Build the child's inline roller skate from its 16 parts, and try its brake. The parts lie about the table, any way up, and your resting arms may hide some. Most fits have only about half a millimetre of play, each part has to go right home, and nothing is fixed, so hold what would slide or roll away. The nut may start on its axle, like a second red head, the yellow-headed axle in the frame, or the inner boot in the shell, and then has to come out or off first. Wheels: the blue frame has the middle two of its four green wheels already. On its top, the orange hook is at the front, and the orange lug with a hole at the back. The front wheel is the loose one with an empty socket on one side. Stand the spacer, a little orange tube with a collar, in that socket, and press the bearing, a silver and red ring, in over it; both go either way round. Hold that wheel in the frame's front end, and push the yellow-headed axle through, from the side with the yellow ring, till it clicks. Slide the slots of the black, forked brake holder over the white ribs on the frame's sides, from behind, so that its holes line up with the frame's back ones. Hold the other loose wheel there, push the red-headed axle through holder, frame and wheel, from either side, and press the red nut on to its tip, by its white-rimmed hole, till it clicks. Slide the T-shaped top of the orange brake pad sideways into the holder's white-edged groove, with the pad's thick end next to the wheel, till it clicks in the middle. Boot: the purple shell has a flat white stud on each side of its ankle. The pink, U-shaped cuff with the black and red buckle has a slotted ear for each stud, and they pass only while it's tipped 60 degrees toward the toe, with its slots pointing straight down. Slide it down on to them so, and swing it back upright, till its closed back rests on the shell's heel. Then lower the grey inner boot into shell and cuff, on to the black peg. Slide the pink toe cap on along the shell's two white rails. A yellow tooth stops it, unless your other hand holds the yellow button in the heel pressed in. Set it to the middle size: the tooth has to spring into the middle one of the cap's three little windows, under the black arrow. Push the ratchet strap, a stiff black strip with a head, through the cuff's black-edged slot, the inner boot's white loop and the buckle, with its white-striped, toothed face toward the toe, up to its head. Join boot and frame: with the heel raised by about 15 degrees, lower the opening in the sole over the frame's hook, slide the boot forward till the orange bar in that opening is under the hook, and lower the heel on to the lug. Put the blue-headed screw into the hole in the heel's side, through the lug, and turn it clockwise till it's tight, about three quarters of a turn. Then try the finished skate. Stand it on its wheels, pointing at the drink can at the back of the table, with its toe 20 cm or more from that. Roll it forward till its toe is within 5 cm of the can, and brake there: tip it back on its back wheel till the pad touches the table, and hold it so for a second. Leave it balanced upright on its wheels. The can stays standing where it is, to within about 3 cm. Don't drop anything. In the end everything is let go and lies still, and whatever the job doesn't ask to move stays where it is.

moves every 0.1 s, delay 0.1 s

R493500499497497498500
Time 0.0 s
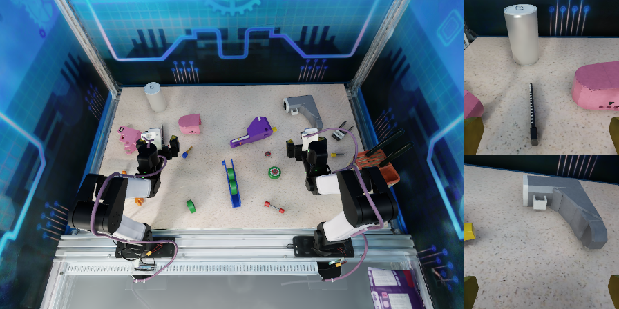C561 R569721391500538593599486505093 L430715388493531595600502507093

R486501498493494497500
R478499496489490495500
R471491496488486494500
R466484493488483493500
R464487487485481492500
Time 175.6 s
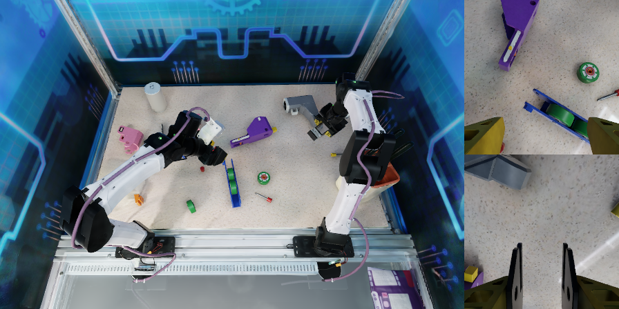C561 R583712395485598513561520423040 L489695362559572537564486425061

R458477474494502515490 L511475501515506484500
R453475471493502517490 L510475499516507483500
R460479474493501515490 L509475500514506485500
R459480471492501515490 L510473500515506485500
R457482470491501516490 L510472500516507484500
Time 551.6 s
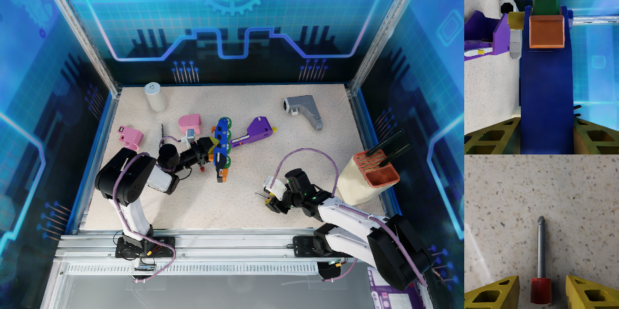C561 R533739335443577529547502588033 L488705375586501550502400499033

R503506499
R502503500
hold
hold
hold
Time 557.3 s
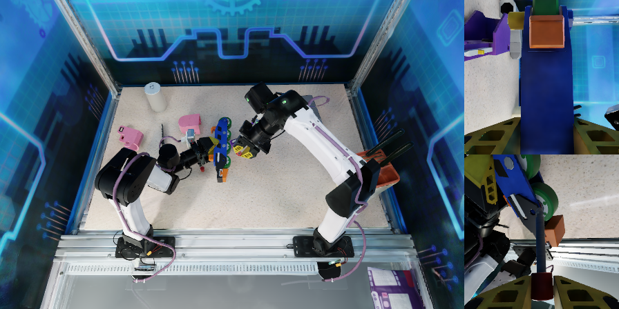C561 R504681351445583489578546458015 L488705375586501550502400499033

R488502499469520501490
R487502499469520501490
R487503500469520501490
R486503501469519501490
R486504501469519501490
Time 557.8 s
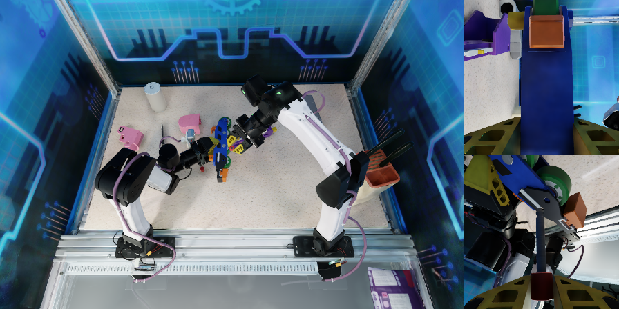C561 R499677354439577482563534430015 L488705375586501550502400499033

R486506502469519501490
R487507501471518501490
R487508503473516501490
R488508503477514501490
R488510505480512502490
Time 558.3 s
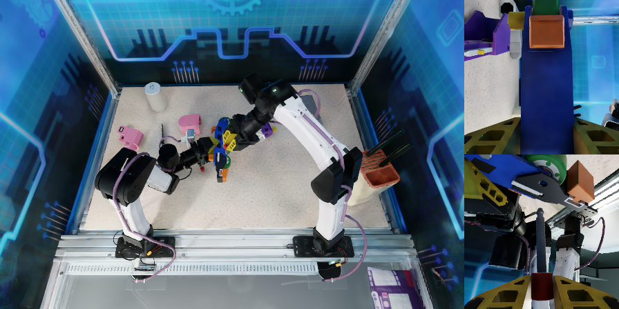C561 R495677354434571476546513412015 L488705375586501550502400499033

R491510504485508502490
R493511503488504501490
R496517501489502500490
R497521500490501500490
R497523500491500500490
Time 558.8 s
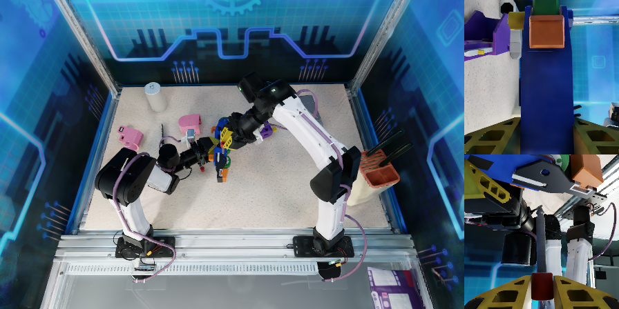C561 R492676355431568476538507408015 L488705375586501550502400499033

R498526500491500500490
R499524499492500500490
R499523499492500500490
R500518498493500501490
R500514498493500501490
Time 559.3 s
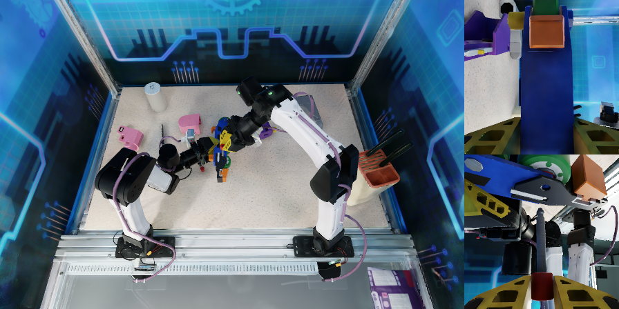C561 R492681356431568475538504407015 L488705375586501550502400499033

R500512497493500501490
R501509497494500501490
R501510496493500501490
R501510496493500501490
R501508496494500500490
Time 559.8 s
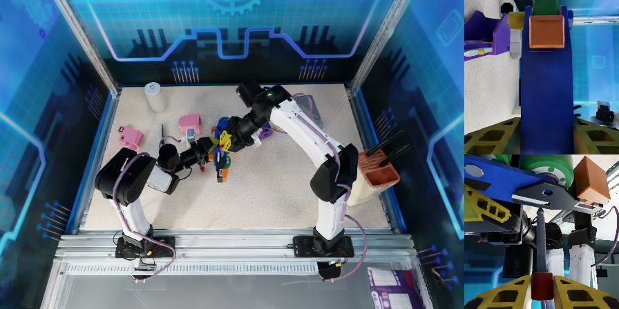C561 R492682356431568474537503407015 L488705375586501550502400499033

R500504498496499501490
R500502499
R500503499
R500504500
R500505500
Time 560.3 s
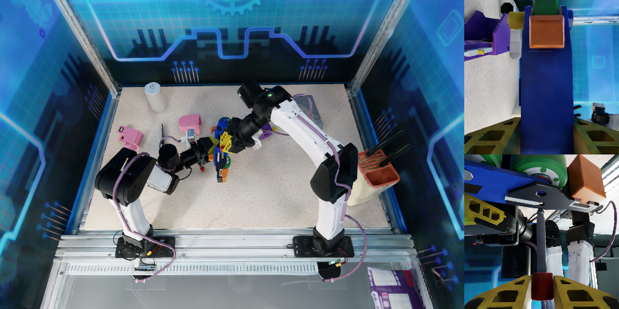C561 R492683356430565472537501407014 L488705375586501550502400499033

R500505500
R500504500
R500503500
hold
hold
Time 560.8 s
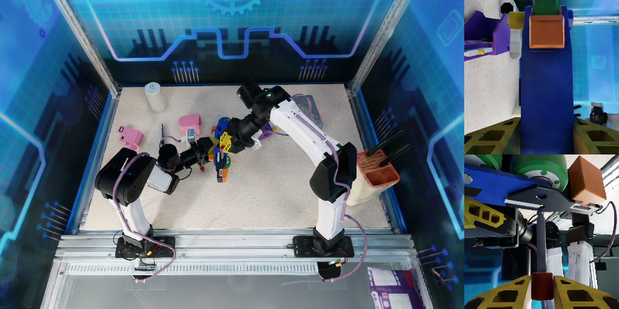C561 R492683356430565472538500407014 L488705375586501550502400499033

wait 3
R501502499500500498490
R501504499
R501505499
R502507499
R502507500
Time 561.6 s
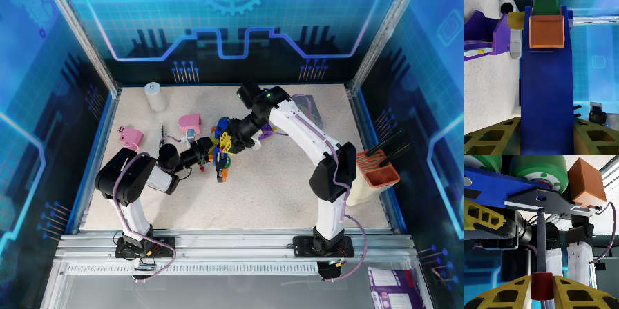C561 R492684356430565471538499407014 L488705375586501550502400499033

R501506501
R500504502
R500504502
R500503502
R500503502
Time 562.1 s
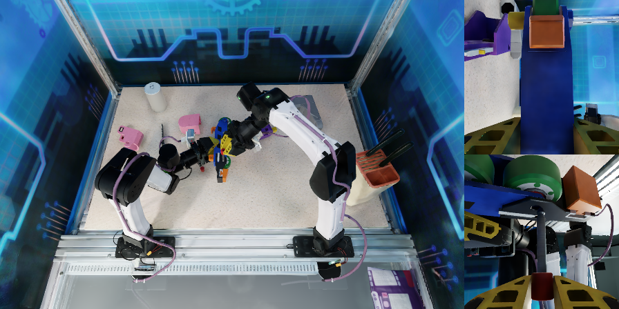C561 R492686355431566470538497408014 L488705375586502550502400499033

R500502502 L500498500
R500502502 L500497500
L500497500
L500497500
L500496500
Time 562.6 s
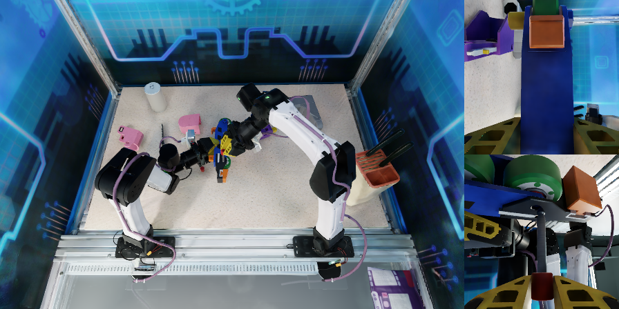C561 R492687355431566470538497408014 L488706375586503550503400500033

L500495500
L500495500
L500496500
L500496500
L500496500
L500496500
L500496500
L500497500
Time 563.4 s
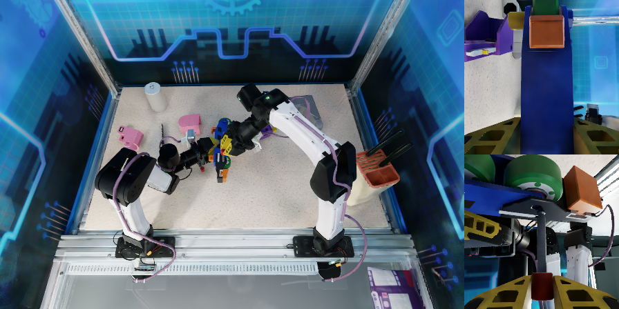C561 R492687355431566470538498408014 L488706375586502550503400500033

L500498500
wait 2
R500500501
R500500502
R500499502
R500499503
R500499503 L500498500
R500499504 L500498500
R500499504 L500498500
R500500505
R500501505
R500501506
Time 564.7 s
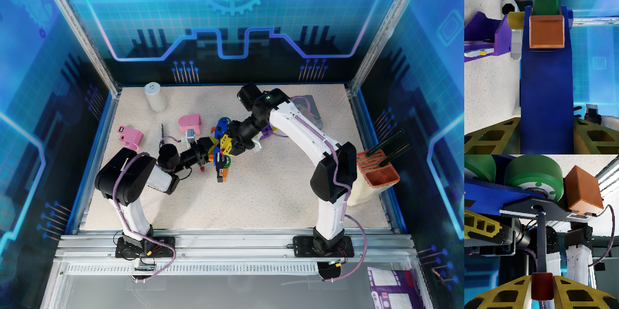C561 R492686355430566471538499408014 L488705375586502551502400500033

R500502506
R500503507
R500503507
R500504508
R499502506 L501502500
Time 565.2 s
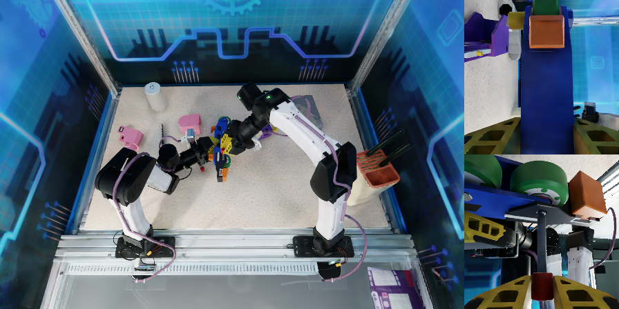C561 R492686356431567472538501408014 L488704375586500551501400498033

R499502505 L501502500
R499501505 L500503500
R499502505 L500503500
R500501503 L500503500
R500496501 L501505500
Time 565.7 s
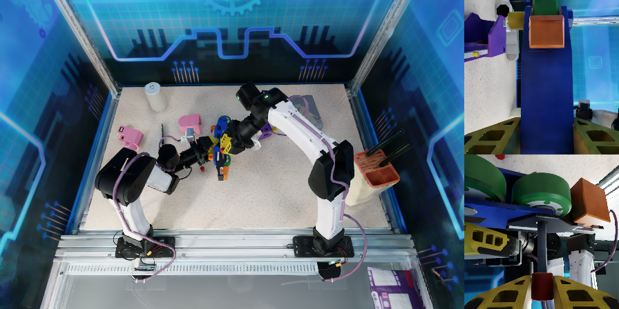C561 R492689357432567471538499408014 L488704375586499551501400497033

R501492501 L501506500498500502490
R501492500 L501506499497500502490
R500493499 L500508499497500502490
R500495499 L499508499497500502490
R500495499 L499508499497500502490
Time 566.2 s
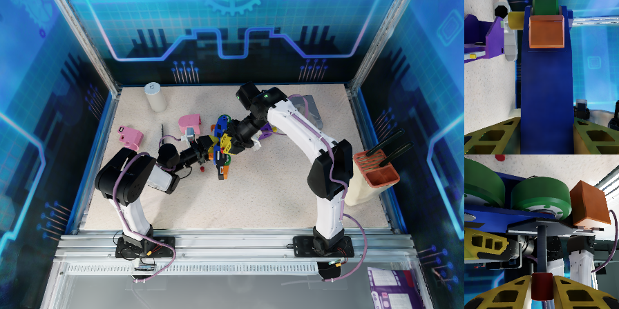C561 R492688358432567471538499408014 L488703376586499551500400497033

R500495499 L500508499497500502490
R500496499 L500507499497500502490
R499496499 L499505499
R499497499 L499503499
R499497498
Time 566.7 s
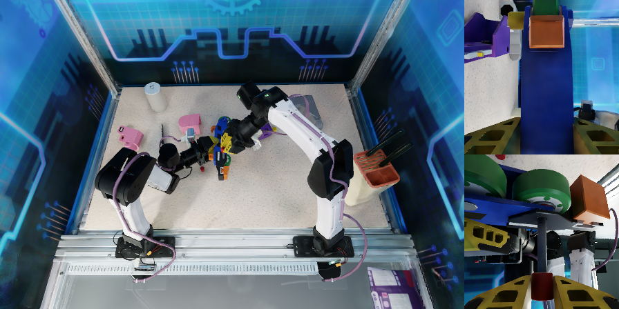C561 R492688358431567471538499407015 L488705376586501551502400500033

R499498498 L500499498
R499498498
R499498498
R499498498
R499498498
R499498499
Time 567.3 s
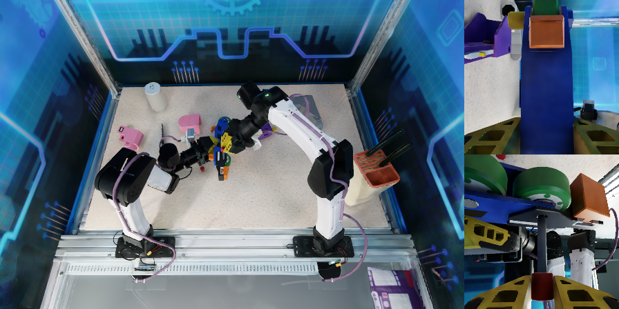C561 R492688358431567471538499407015 L488705375586502551502400500033

R499498499
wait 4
R500505500
R500511500
R501517499
R500521499
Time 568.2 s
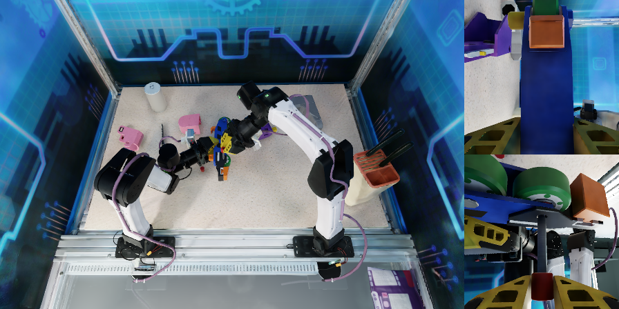C561 R492688357431566471538499407015 L488705375586502551502400500033

R500525500 L500498501
R500527500 L500497502
R501522501 L501497501
R501520501 L501497501
R501518501 L501497501
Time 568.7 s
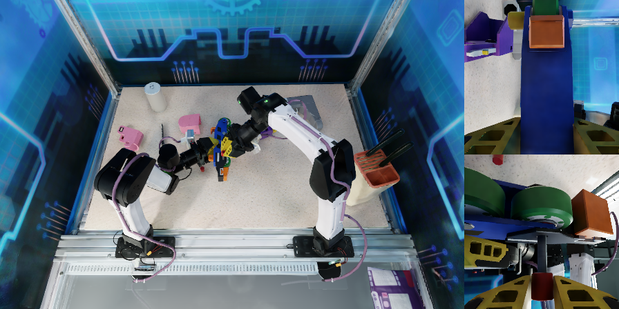C561 R492693357430565471538499408015 L488706375586503551503400500033

R501518500 L500497502
R501517501 L500497501
R502518501 L501497501
R502519501 L501497501
R502520501 L501497501
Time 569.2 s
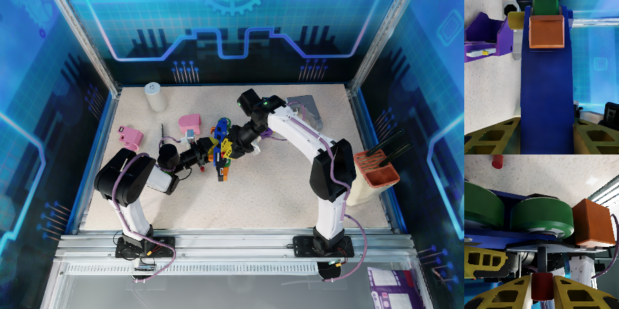C561 R492695357430565471538499408015 L488706375586503551503400500033

R501517500 L500497501
R501517500 L501497501
R501517501499501497490 L501497501
R502517501499501497490 L501497501
R502517501499501497490 L500497501
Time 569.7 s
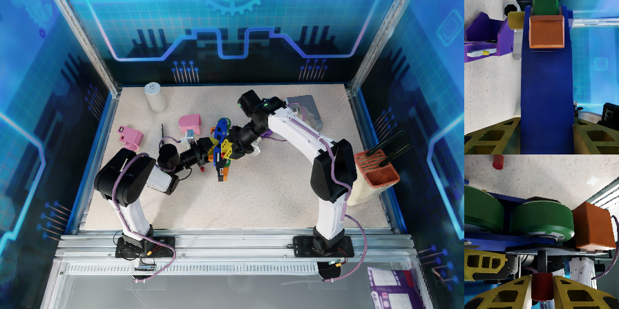C561 R492695357430565471538500408015 L488706375586503551503400500033

R502517501499501497490 L500497501
R501516501499501497490 L501497501
R501515501499501497490 L501496501
R502513502499500497490 L501494501
R502511502499500497490 L500493501502500498490
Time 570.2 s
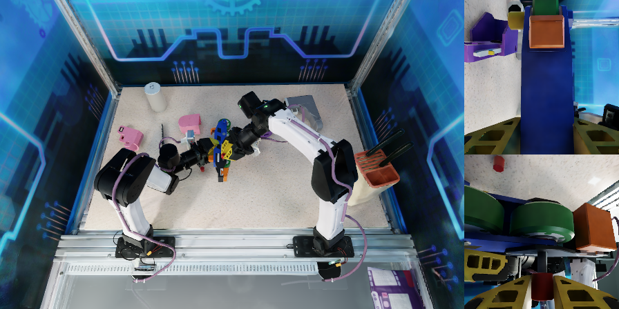C561 R492697357429565472537501407015 L488707375586505551504400502033

R502508501499500497490 L500492501502500498490
R501508500499500497490 L501493501502500498490
R501508500 L501493501502500498490
R502508501 L501493501502500498490
R502507501 L500493501502500498490
R502506501 L500494501
R501505500 L500495500
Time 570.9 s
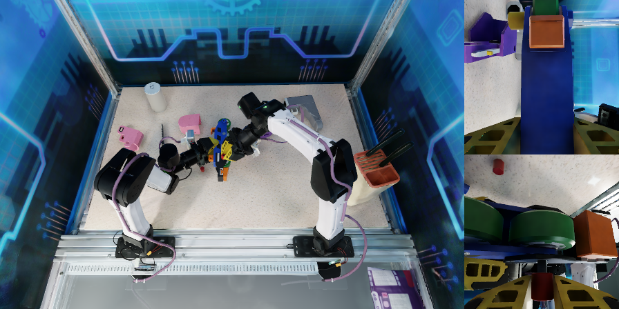C561 R492698357430565472537500407015 L488706375586504551504400501033

R501503500 L500495500
L500496500
L500497499
L500497499
L500497499
L500497499
L500497499
L500497499
L500497499
L500497500
L500497499
L500497499
R501500500500500500517 L500497500
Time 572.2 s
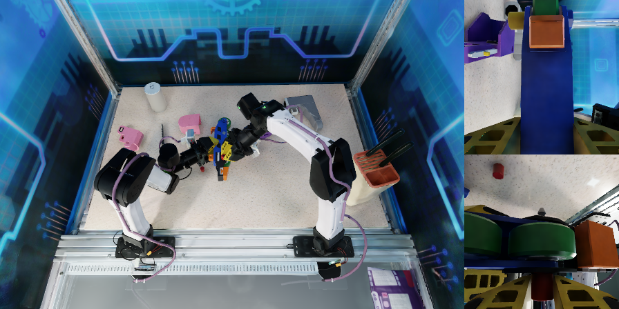C561 R492699357430566472537499407015 L488706375586503551503400501033

R500500500500500500517 L500498500
R500500500500500500514 L500498500
R500500498
R506494500
R511489502
R516484503
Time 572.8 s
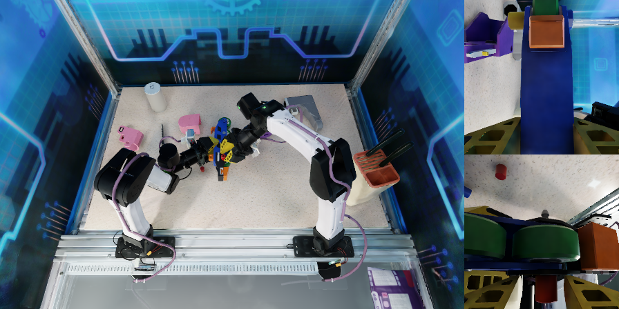C561 R492699358430566472538501407030 L488705375586503551503400501033

R520479505
R519475505 L499503500
R515473501497499503500 L499506500
R506473496497498506500 L499511500497500503490
R499474494497498507500 L499513501496499503490
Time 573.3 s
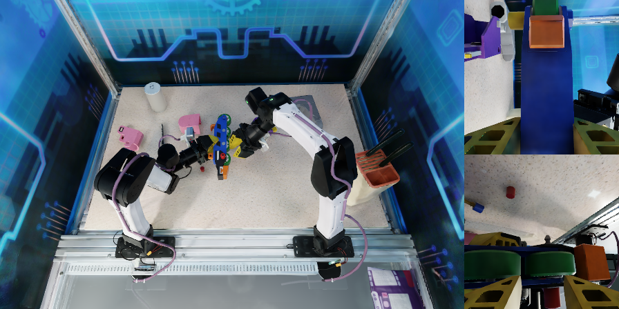C561 R500699362435572475536500407030 L488702375586497551499400496033

R495476493497498508500 L499513501496499503490
R494476495497499508500 L500513501496499503490
R493476496498499509500 L499513501496499503490
R493476496498499509500 L499512501496499503490
R493478496498499509500 L499509501497499502490
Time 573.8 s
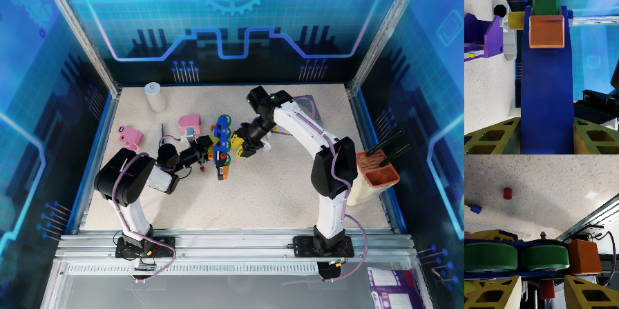C561 R501697362436572474537499407030 L488703375586499551500400497033

R494482495497499508500 L499507500
R495486495497499507500 L499504500
R496490496498499505500 L499503500
R497493497499500504500 L500503500
R498495499 L500503500
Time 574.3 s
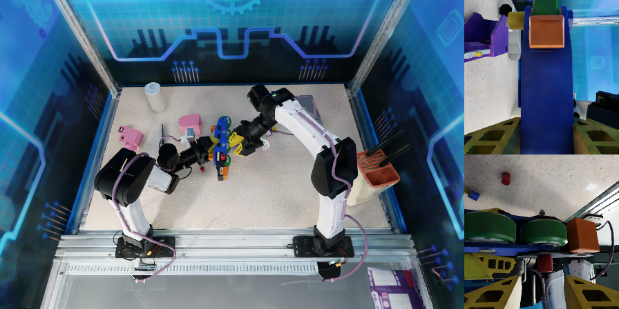C561 R500693361432568472538499407030 L488704375586501551502400499033

R499497499 L499503500
R500498500 L500503500
L500502500
hold
hold
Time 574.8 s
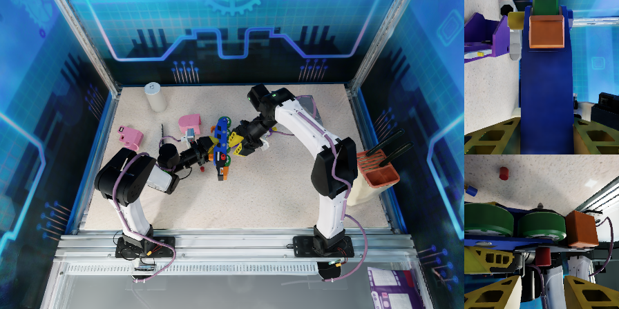C561 R499693360431567471538498407030 L488705375586501551502400499033

hold
hold
hold
R501502500
R500503500
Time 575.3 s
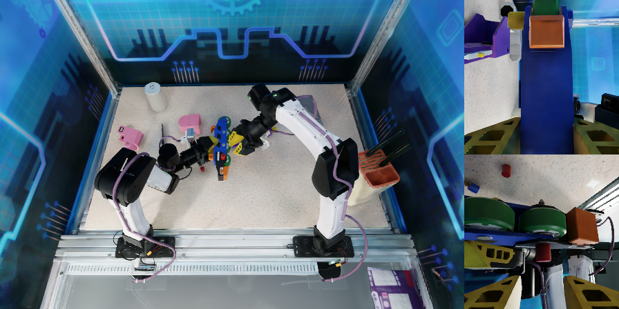C561 R499692360431566472538500407030 L488705375586501551502400499033

R500502500
hold
hold
hold
R498504501503496499506
R496506501506493498506
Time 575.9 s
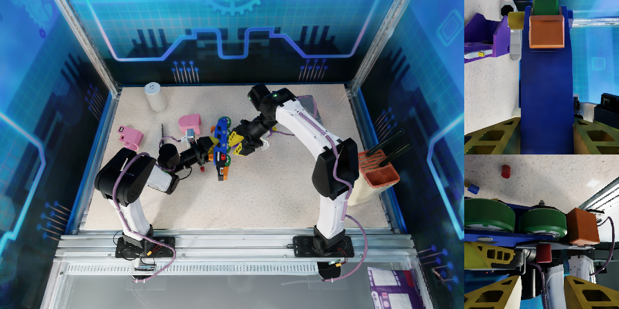C561 R499692360431566472537500407031 L488705375586501551502400499033

R493510502511489497500 L495503501501502504490
R491513504514486497500 L490506502503504508490
R487516504517482496500 L483511503504507513490
R485520505518480495500 L478512503506509517490
R485524506519479495500 L476509503508511519490
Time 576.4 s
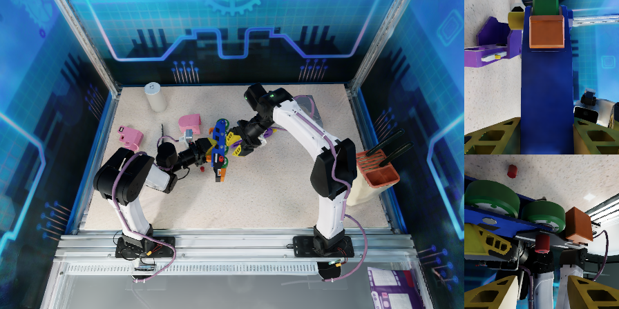C561 R497693361434571474548512413035 L485710376586508550510401500033

R486524506519479494500 L478503501511514519490
R487524506519478495500 L480501501512516519490
R486523508520477495500 L480503499511516519490
R486523507520477495500 L480506496509516519490
R486523508520476494500 L479506493508516519490
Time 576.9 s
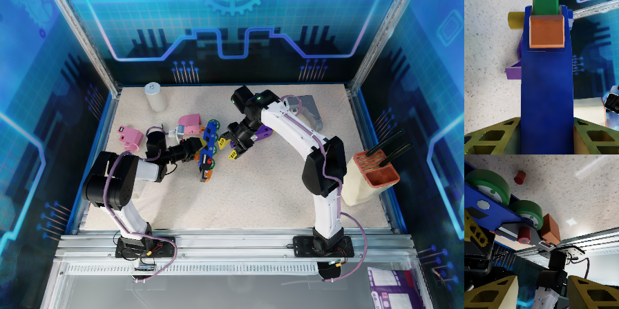C561 R493698361443578475567527431035 L474715379586526545534407488033

R486523508519476494500 L478504492507517518490
R486524509519476494500 L478501492507517517490
R488525507518475494500 L477498490507517517490
R488525506518475493500 L476497488507517517490
R488524506518475493500 L475496487506517517490
